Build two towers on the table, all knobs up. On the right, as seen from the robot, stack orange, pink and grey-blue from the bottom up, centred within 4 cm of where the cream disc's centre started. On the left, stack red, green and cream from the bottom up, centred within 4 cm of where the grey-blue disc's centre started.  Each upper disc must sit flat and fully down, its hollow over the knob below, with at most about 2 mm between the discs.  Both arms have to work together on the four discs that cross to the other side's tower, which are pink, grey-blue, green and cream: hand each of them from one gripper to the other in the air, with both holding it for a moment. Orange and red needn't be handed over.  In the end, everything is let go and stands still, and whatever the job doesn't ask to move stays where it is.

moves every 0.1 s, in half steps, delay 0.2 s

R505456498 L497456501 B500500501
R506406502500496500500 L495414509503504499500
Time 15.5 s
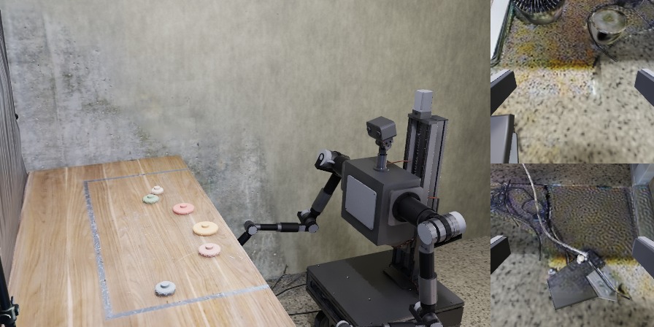C520 R456846790431568476466498594082e589807845 L544856601431568475466501594082e681810645 E500515

R499432502 L492426510
R491476507 L493458508
R492494505 L497474509
R492494504 L497474509
R494494504 L495472509500504500500
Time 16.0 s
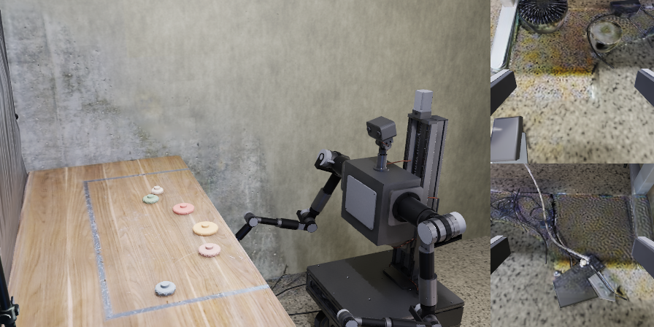C520 R458834789431568474464499593082e588807845 L544841600432569475466501594082e680809642 E500515

R497498503 L495472509
L497474508
L497482509
R504454499 L495448509502504501500
R511412498501498498500 L494412511
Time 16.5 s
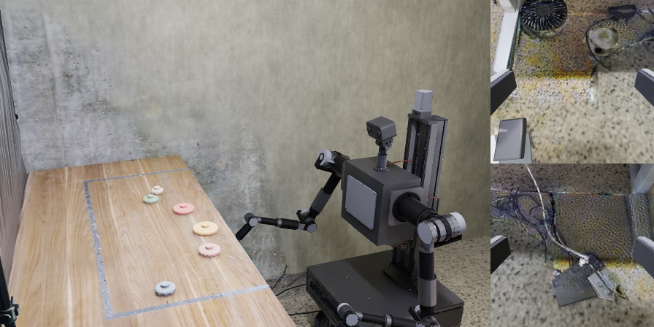C520 R458834789431568474464499593082e587806845 L544835600431568475468501595082e678809639 E500515

R510392495500496500500 L491392507502504501500
R510392497499496502500 L490394509502506501500
R510392497499496502500 L489392507500506500500
R510392497500496500500 L490394509
R510388495500496500500 L486390516506504500500e295374787
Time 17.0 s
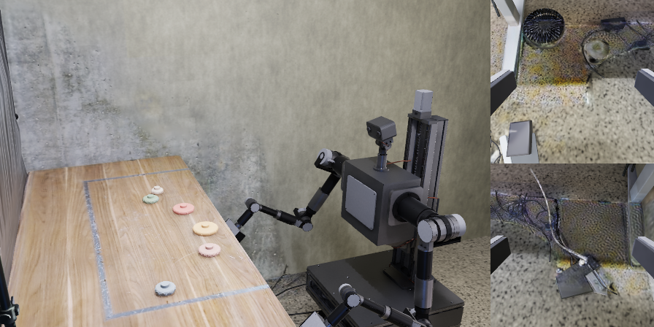C520 R462811789433569473460498592082e581802845 L543810600432570478472503596082e664804642 E500515

R503432497 L493438530510502502500e397394654
R505434498498498499500 L486428520508502503500
R509454499 L498454510502502501500
R507434498500498500500 L490428505501504503500
R504452499 L498456512503504499500
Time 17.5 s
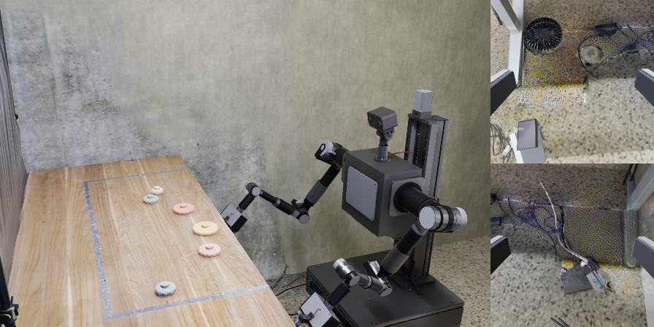C520 R463789788434568470458499591082e577790845 L541790601431569480473501596082e639786676 E500515

R507436498500498500500 L488428504499504502500
R507454498 L498454510500504500500
R507436498500496500500 L491428507501502503500
R505450498 L500454511502502501500
R509438499 L493428508
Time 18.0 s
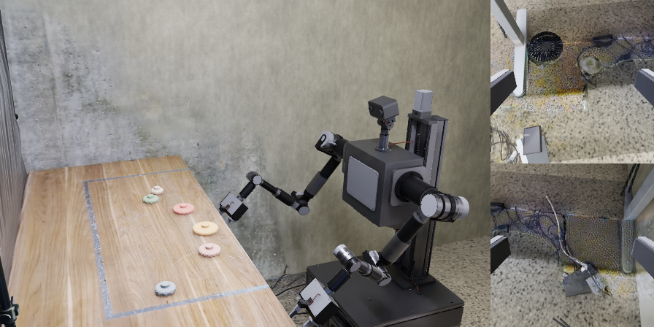C520 R466778788436571469456500590082e576778845 L542778602433572482475500597082e636773675 E500515

R513408498500498500500 L495412509504506495500
R507436498 L491428507499504504500
R505434498500498500500 L490428505499504502500
R509454499 L502454511502504501500
R503430497497498501500 L490428505501504503500
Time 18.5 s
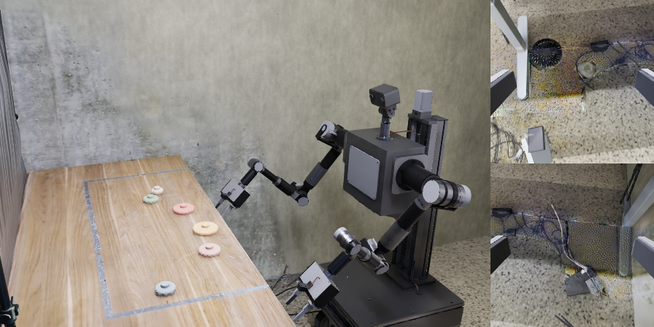C520 R468762787437571468455499589082e575765845 L541762602433573484477500597082e633759674 E500515

R507454498 L500454513499502502500
R507436498500496500500 L491428507499504502500
R506454500 L500454511502504501500
R505434498 L494428506
R514410497501498498500 L494412511501506496500
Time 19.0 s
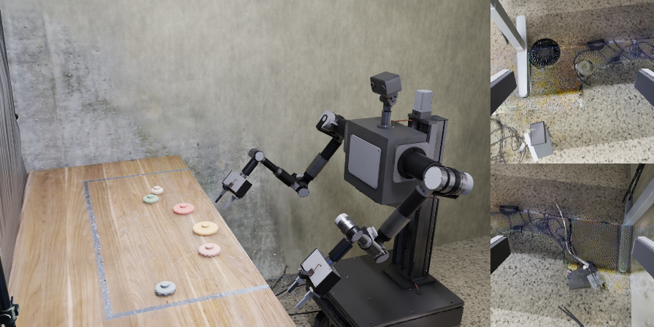C520 R468745786436569465452500588082e575752845 L539746602430570485479500598082e631746673 E500515

R507434498 L491428507499504504500
R505432498498498499500 L492428505501504503500
R508454501 L500454511500502500500
R505432498499498502500 L493428508499502504500
R511426493500482500500 L499426519502518501500
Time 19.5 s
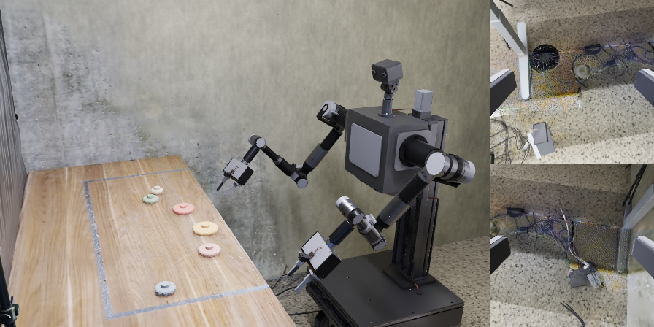C520 R471728786438569464451501587082e572739846 L538729602431571486481501598082e626731671 E500515

R509422486500468500500 L494416521499532504500
R508428490500466500500 L496424522499536504500
R507428488500466500500e432464511 L494426523501536503500e455480424
R505430487500466500500e426468505 L494428517499536502500e460490405
R504432489499466502500 L495432515499536502500
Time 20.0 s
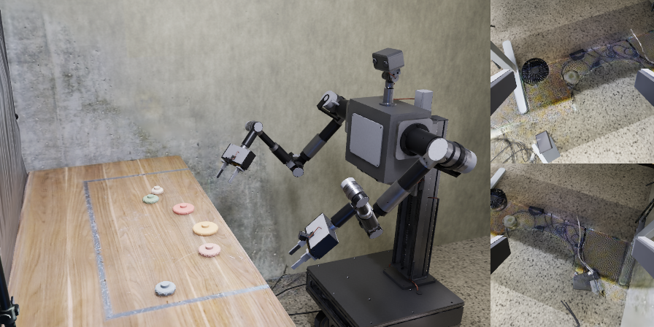C520 R475712783450571450430501571082e564726848 L539712607430571505506499600082e619718664 E500515

R507432488499466502500 L496430518499536502500
R507432488499464502500 L495430519499536502500e468464418
R507432488500464500500 L495430519499538502500e473462416
R505432487500466500500 L498434516497538501500
R505430487497466501500 L496430518497536501500
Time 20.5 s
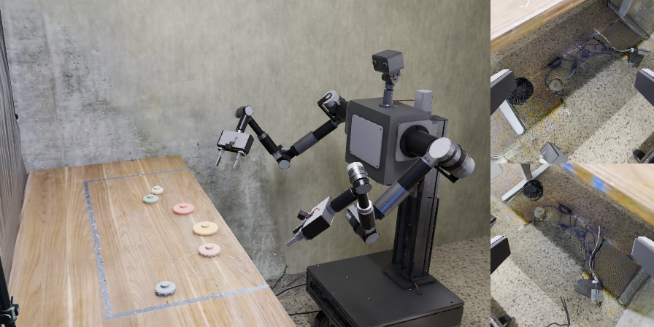C520 R478695779470571436410501544082e547714847 L538695612435571528539499592082e609709643 E500515

R507432486497466501500 L496430518500536500500
R509432486500466500500 L497430520500538500500
R509430486500464500500 L497430520499536502500e473438452
R507430486499464502500 L497432520499536502500e477440451
R507432486499464502500 L500434519500538500500
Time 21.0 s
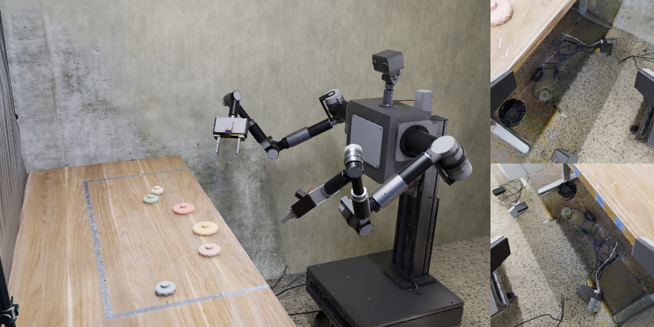C520 R480677776492571430401501512082e533698842 L538677616448570548567499574082e600693630 E500515

R508432484500464500500 L499432521500538500500
R510430484500466500500 L499432521499536502500
R505424491500482500500 L500426513499522502500e491432467
R499420497 L498420506500506500500e500434470
R501418496493502502500 L499418502
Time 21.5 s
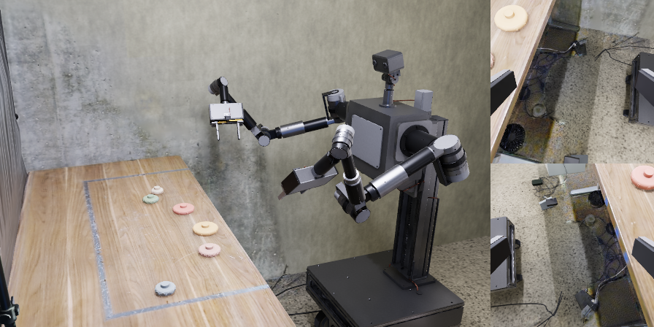C520 R482660773512571431401501484082e523680834 L538660621464570562586499551082e595676622 E500515

R504444489496496499500 L501450504
R500450500500500500500 L501450504
R500460500503500499500 L501466504e512468485
R500452500499500502500 L500450506e509458480
R500462500500498500500 L503468503
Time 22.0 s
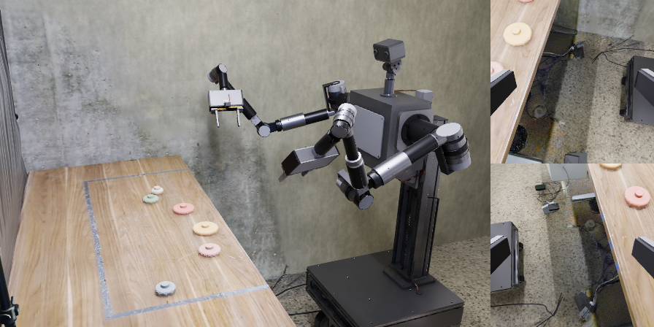C520 R482645772512570430401500483082e523666825 L537644620463570562586500552082e596663618 E500515

R502452501498500499500 L501450504
R500462500501500498500 L501464504
R498482499 L501482504
R498496499 L500498506e506500494
L500500506e505502493
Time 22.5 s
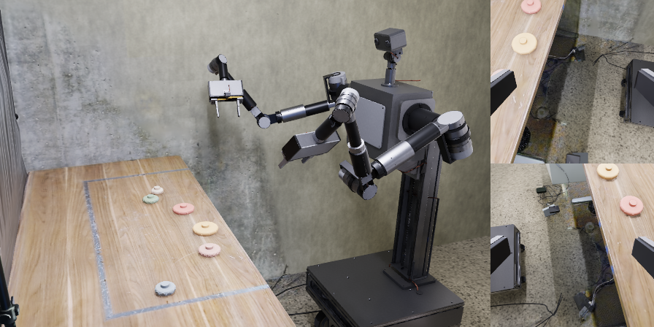C520 R482636772512570430402500483082e523657825 L538636620463570561585499552082e597655615 E500515

L501500504
hold
hold
E500653
E500653
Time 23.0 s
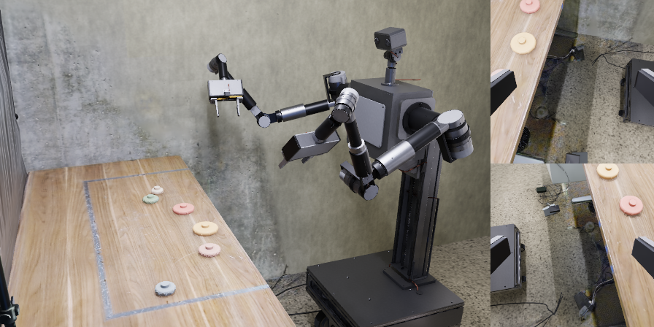C520 R482637772512570430401500483082e523657825 L538636620464570561586499552082e598655615 E500521

E500611
E500541
E500506
hold
hold
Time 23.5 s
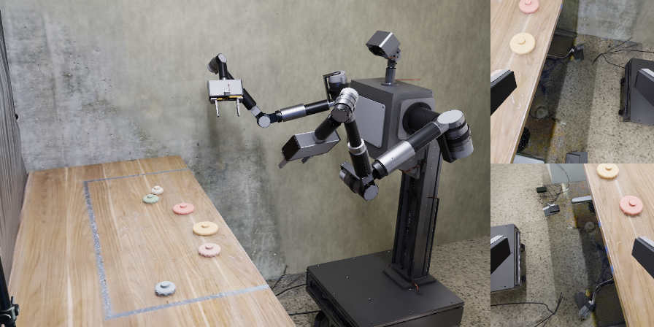C520 R482637772512570430401500483082e522657825 L538636621464570561586499551082e597655614 E500546

B505501500
B510502500
B515503500
B518504500
B519505500
B519505500
B519505500
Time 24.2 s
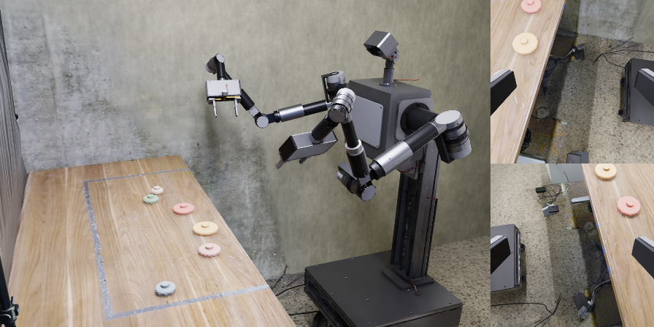C520 R479637770512570430401500483082e520657823 L534636619464570561586499551082e594655613 E500546

B519505500
B519505500
B519505500
B520505500
B520505500
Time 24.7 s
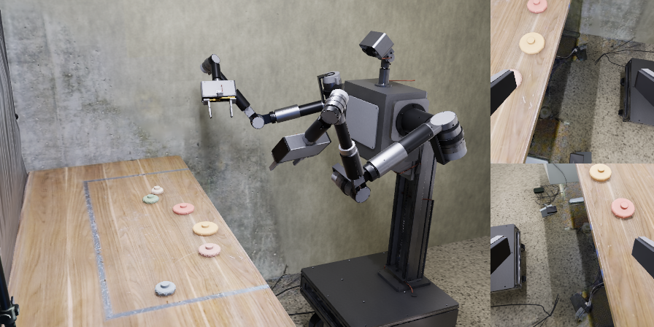C520 R474637767512570430401500483082e514657820 L529636615464570561586499551082e589655609 E500546

B520505500
B519505500
B519505500
B519505500
B519505500
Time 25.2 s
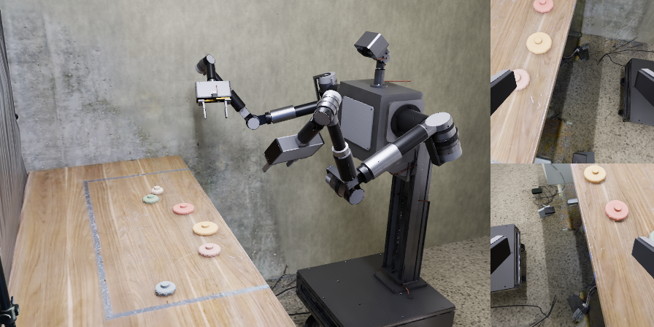C520 R468637763512570430401500483082e509657816 L524636612464570561586499551082e584655606 E500546

B519505500
B519505500
B519505500
B520505500
B520505500
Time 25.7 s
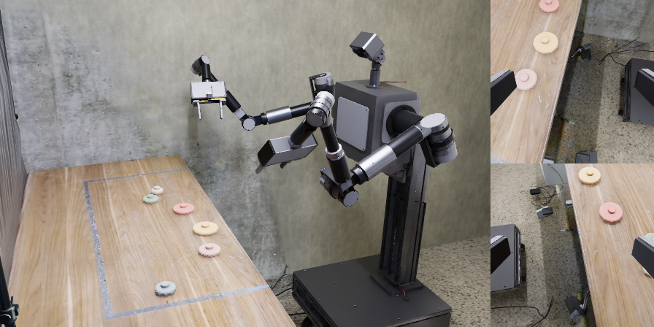C520 R463637760512570430401500483082e503657813 L518636608464570561586499551082e578655603 E500546

B520505500
B520505500
B519504500
B519504500
B519504500
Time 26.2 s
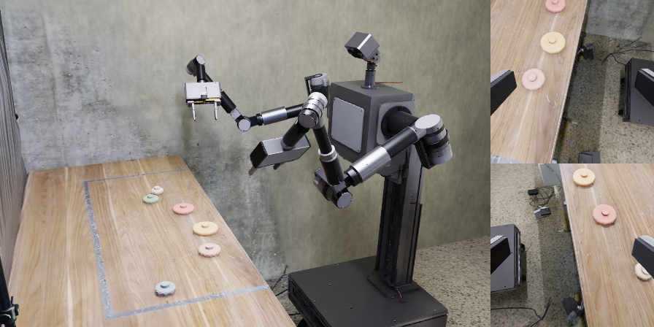C520 R458637757512570430401500483082e499657810 L513636605464570561586499551082e573655599 E500546

B519505500
B519505500
B519505500
B519505500
B519505500
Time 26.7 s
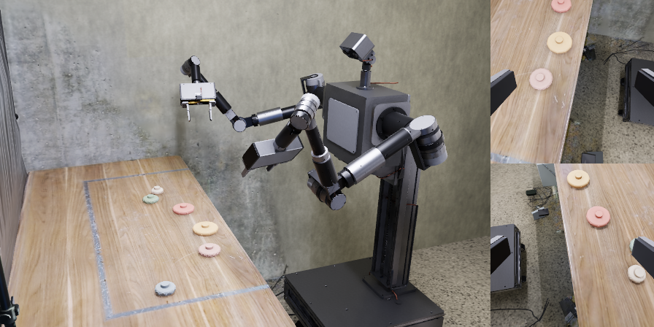C520 R452637753512570430401500483082e493657806 L508636602464570561586499551082e568655596 E500546

B519505500
B520505500
B520505500
B520505500
B519505500
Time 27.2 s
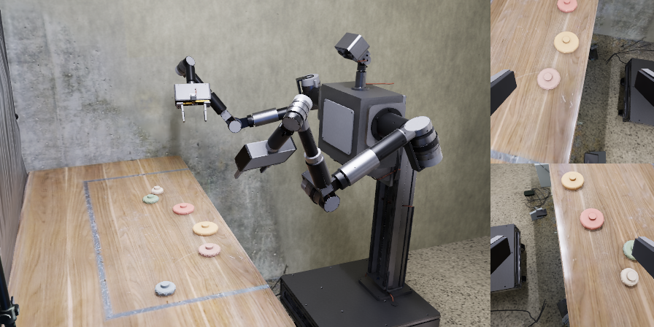C520 R447637750512570430401500483082e487657803 L502636598464570561586499551082e562655593 E500546

B519505500
B519505500
B519505500
B519505500
B519505500
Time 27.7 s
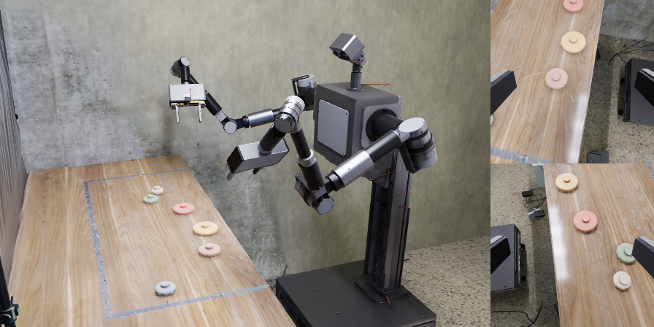C520 R441637746512570430401500483082e482657799 L497636595464570561586499551082e557655589 E500546

B519505500
B520504500
B520504500
B520504500
B519505500
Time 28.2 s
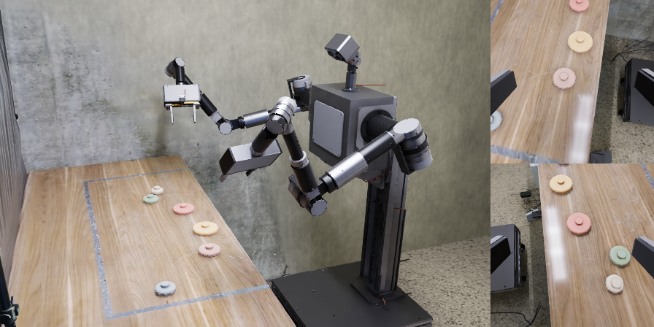C520 R436637743512570430401500483082e477657796 L491636592464570561586499551082e552655586 E500546

B519505500
B519505500
B519505500
B519505500
B520505500
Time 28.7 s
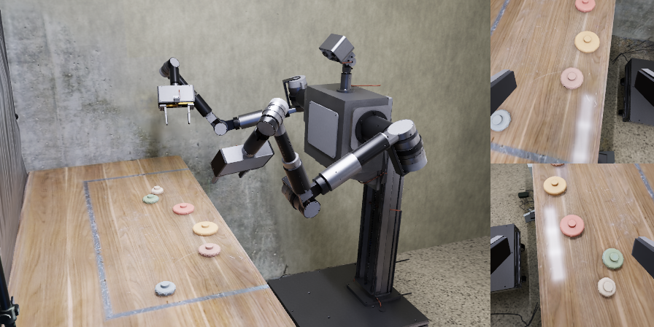C520 R431637740512570430401500483082e471657793 L486636588464570561586499551082e546655582 E500546

B520505500
B520505500
B519505500
B519505500
B519505500
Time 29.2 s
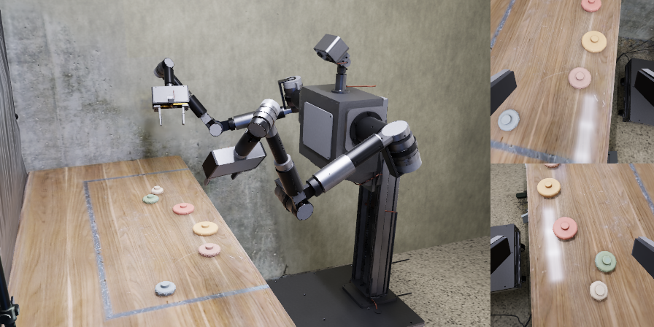C520 R426637737512570430401500483082e466657790 L481636585464570561586499551082e541655579 E500546

B519505500
B519505500
B519505500
B519505500
B519504500
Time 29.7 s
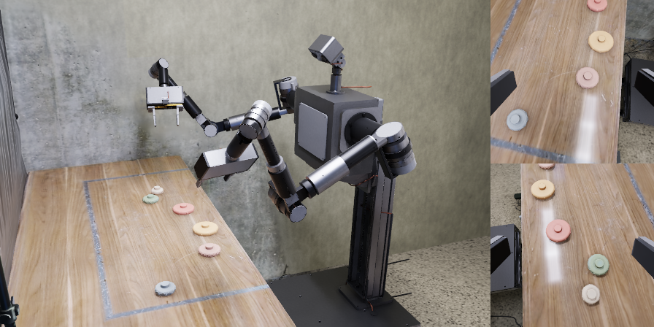C520 R420637733512570430401500483082e460657786 L475636581464570561586499551082e535655576 E500546

B520504500
B520504500
B520505500
B519505500
B519505500
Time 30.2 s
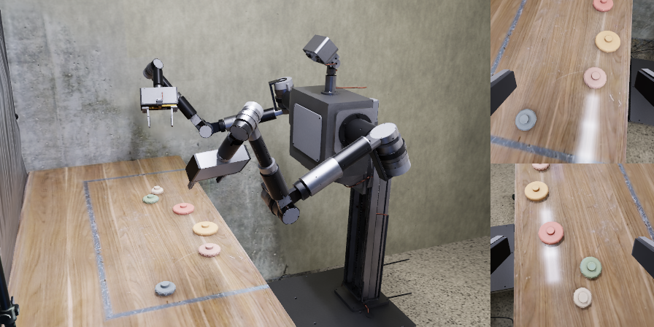C520 R414637730512570430401500483082e455657783 L470636578464570561586499551082e530655572 E500546

B519505500
B519505500
B519505500
B519505500
B515504500
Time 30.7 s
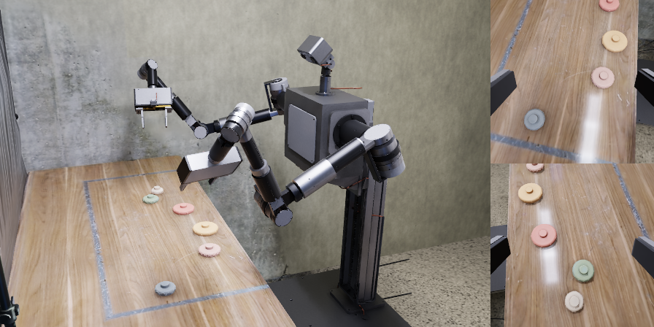C520 R409637726512570430401500483082e450657779 L465636575464570561586499551082e525655569 E500546

B510503500
B505502500
hold
hold
hold
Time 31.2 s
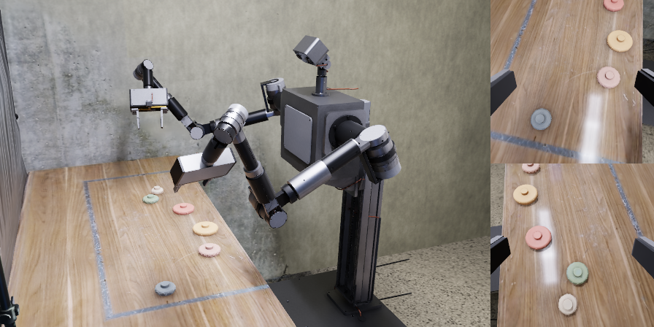C520 R406637724512570430401500483082e447657777 L462636573464570561586499551082e522656567 E500546

L492512497e505506498
L469548491502502501500e516524491
L444598479504504499500e530544483
L431648466505502498500e542558477
L437686458e553568477
L452710451499498497500e557568478
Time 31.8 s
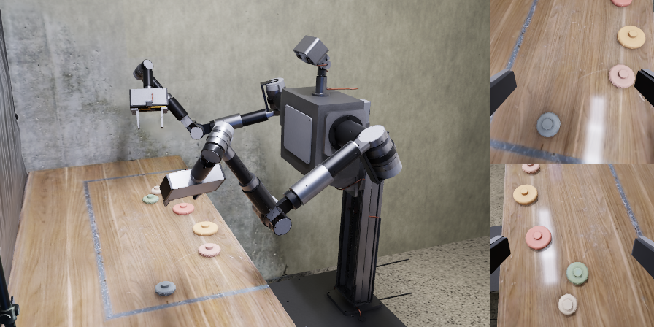C520 R406637724512570430401500483082e447657777 L452650570464568564587500550082e526661565 E500546

L472708449497498497500e556560480
L492676457495498496500e546544485
L504612472495498496500e529528491
L504546489e512510496
L501508496
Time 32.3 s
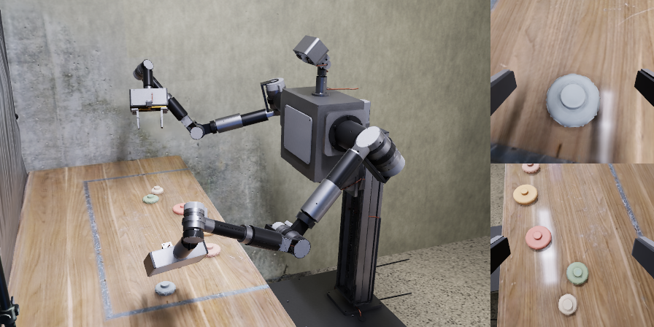C520 R406637724512570430401500483082e447657777 L443701558464571561586499551082e538676560 E500546

hold
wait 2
L499510502
L496522505
L495526507
L499516504
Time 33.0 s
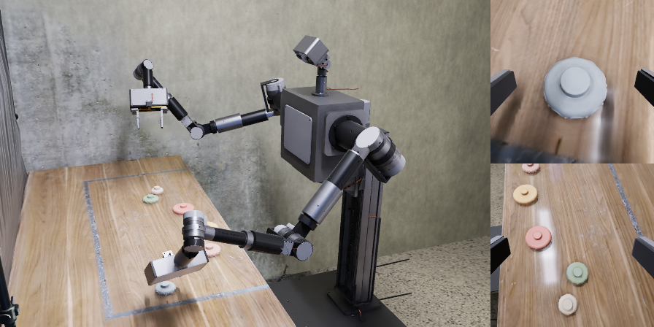C520 R406637724512570430401500483082e447657777 L443703557464571561586500551082e540677559 E500546

L498514506
L495520509
L494524511
L497518508
L501512504
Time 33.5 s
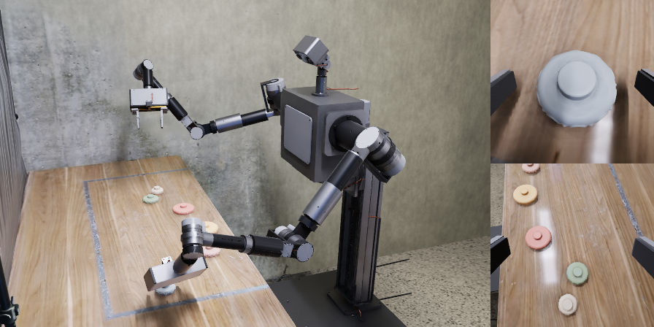C520 R406637724512570430401500483082e447657777 L442709559464571561586500551082e540679561 E500546

L499506502500500500460
L499502502500500500460
L500498500500500500460
L500498500500500500460
L500498500500500500460
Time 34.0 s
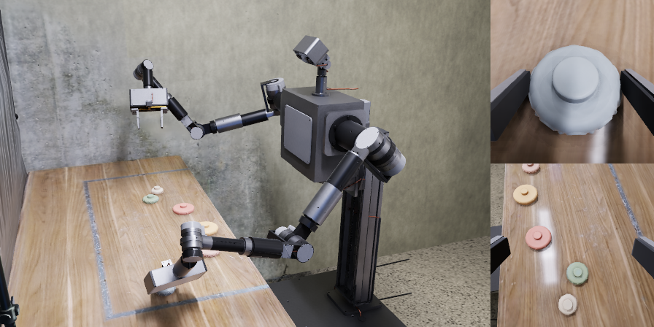C520 R406637724512570430401500483082e447657777 L442710560464571561586500551060e541680561 E500546

L500484500
L500468500
L500440500
L500418500
L498446499
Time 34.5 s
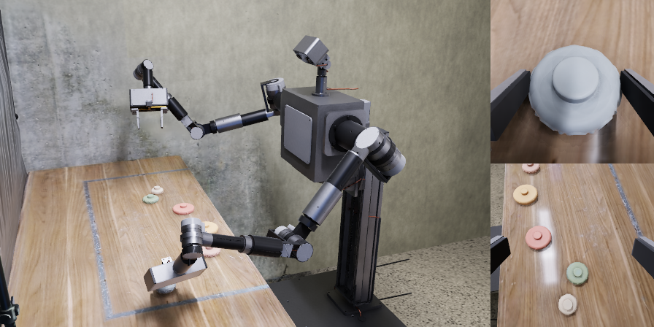C520 R406637724512570430401500483082e447657777 L442705560465571561586499551060e540678561 E500546

L496484499
hold
hold
hold
hold
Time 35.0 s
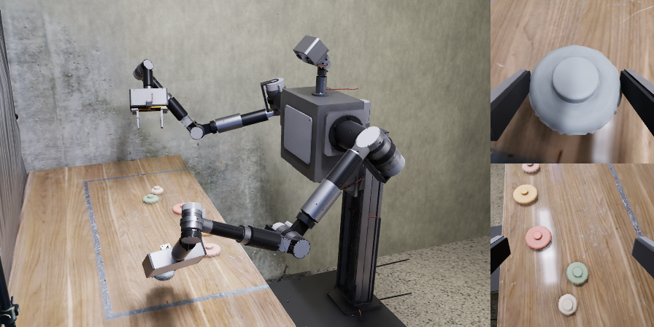C520 R406637724512570430401500483082e447657777 L441698560464571561586500551060e539679563 E500546

L498512535e504518518
L493536619498500499490e512558562
L498546687e523586596
L506530664502504501490e521568582
L508512577e511530538
L503502516
hold
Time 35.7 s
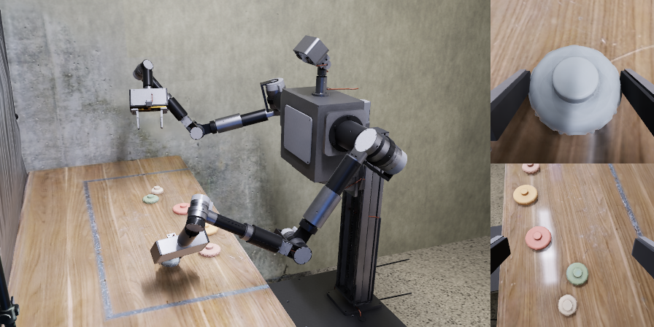C520 R406637724512570430401500483082e447657777 L441705591465571561587500550060e542690575 E500546

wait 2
L500502500
L501506498
L500506500
L498506499
L498506499
L500506500
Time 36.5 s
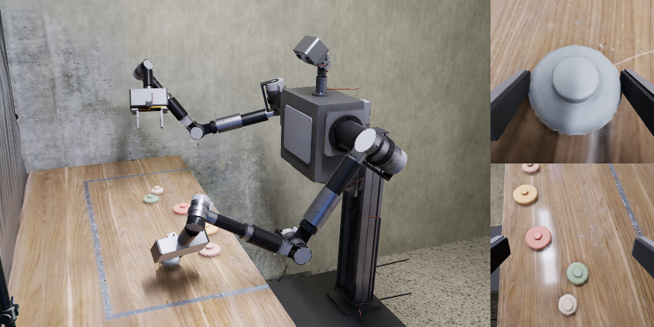C520 R406637724512570430401500483082e447657777 L441706591465571561586500550060e542690576 E500546

L500504500
L500506500
L500506500
L500506500
L500504500
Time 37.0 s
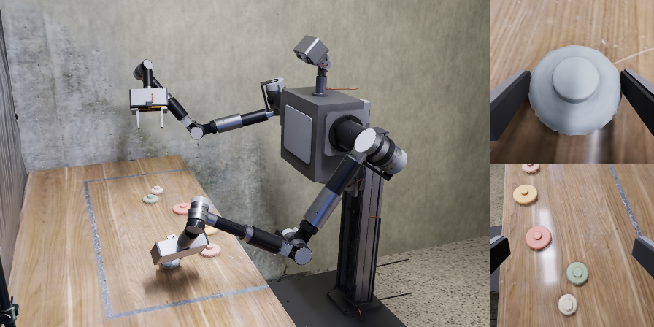C520 R406637724512570430401500483082e447657777 L441707591465571561586500550060e542691576 E500546

L500504500
L500506500
L500506500
L500506500
L500506500
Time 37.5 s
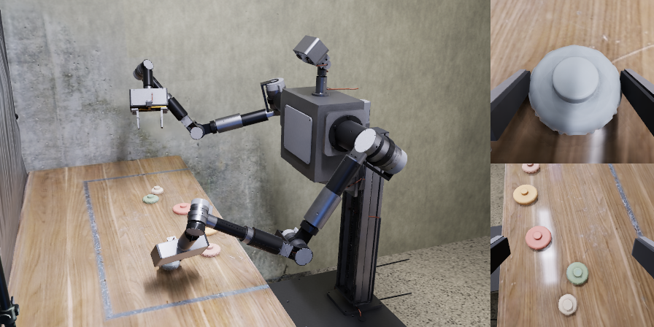C520 R406637724512570430401500483082e447657777 L441709591465571561586500550060e543691576 E500546

L500506500
L500506500
hold
L500502500
L500504500
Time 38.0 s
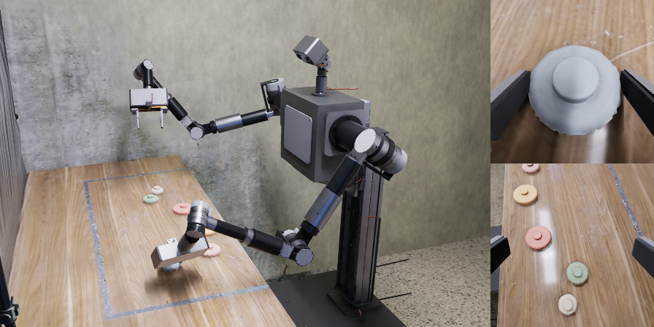C520 R406637724512570430401500483082e447657777 L441710591465571561586500550060e543692577 E500546

L500506500
L500500500
L500500500
L500500500
L502498501
L502496501
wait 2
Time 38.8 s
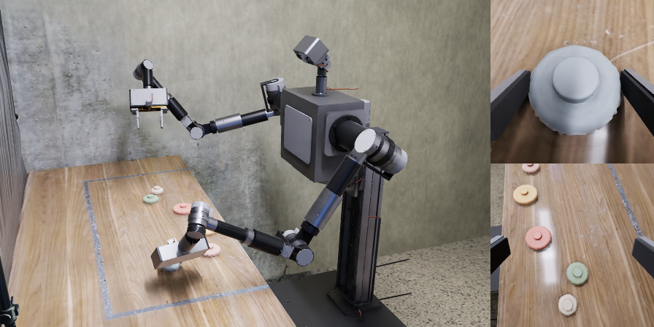C520 R406637724512570430401500483082e447657777 L441710591464571561586500551060e544692577 E500546

hold
L500496500500500500514
L500494500500500500514
L500496500500500500509
hold
L500476500
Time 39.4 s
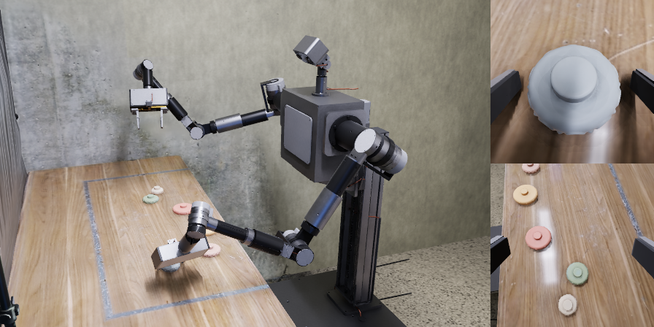C520 R406637724512570430401500483082e447657777 L441710591464571561586500551075e543692577 E500546

L500454500
L498438499500500500468
L498430499500500500468
L498454499499500502489
L498486499
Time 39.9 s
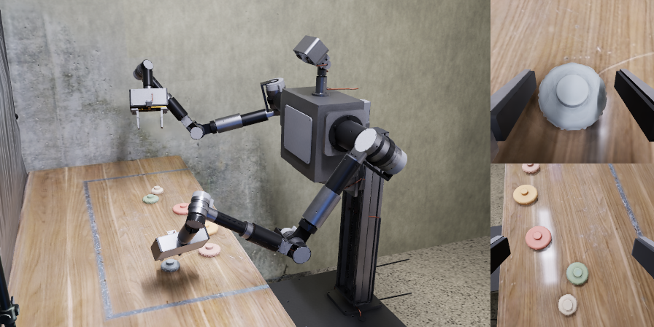C520 R406637724512570430401500483082e447657777 L441699590465571561586499551046e541689576 E500546

hold
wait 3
L496504516e498500506
L486518555498498495500e496506522
L478534607495498490500e491510543
L475542657495500490500e490516562
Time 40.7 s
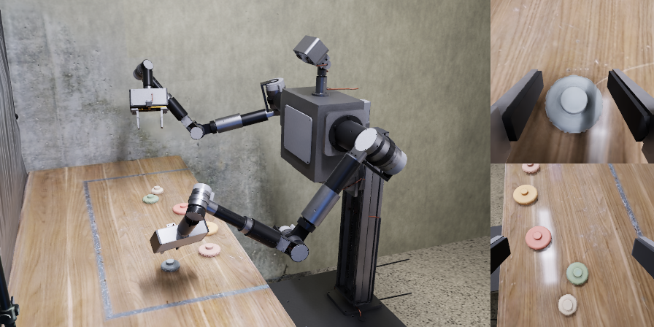C520 R406637724512570430402500483082e447657777 L440698593464572560586499551044e539688577 E500546

L476542698495502492500e491518578
L484534729495502496500e491518588
L497516746e495516596
L511498749502504505500e496512597
L523480734505504508500e501508590
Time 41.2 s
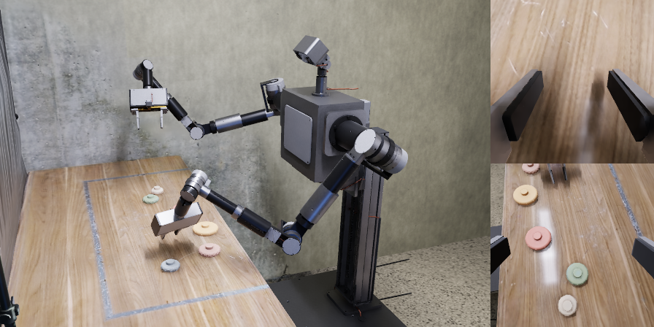C520 R406637724513570430402500483082e447657777 L434708646468576556584496553044e537692596 E500546

L532470703507504509500e501504577
L530468656505504508500e501500560
L521476593504504506500e500498536
L510488536e499498515
L502498505
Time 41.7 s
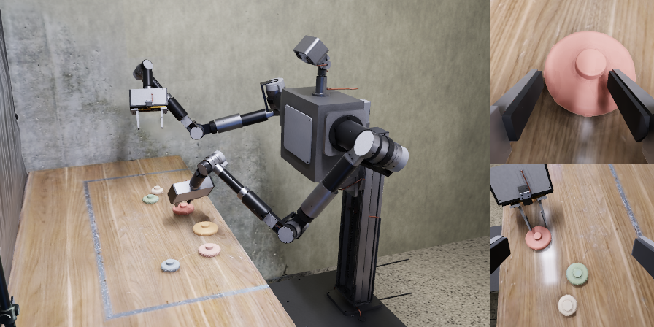C520 R406637724513570430402500483082e447657777 L440701692464571561586500550044e537694613 E500546

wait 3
L499502502
L499504504
L499504504e485488458
L499504502e480484444
L498508495
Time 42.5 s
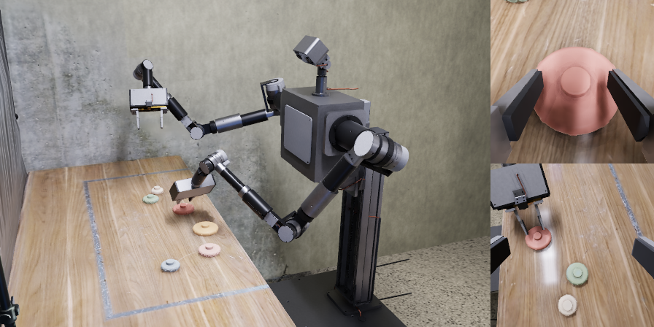C520 R406637724512570430402500483082e447657777 L440702694464570561586500551044e537694614 E500546

L498506499
L499504504e484482462
L499506504e480478454
L497508497
L498506499
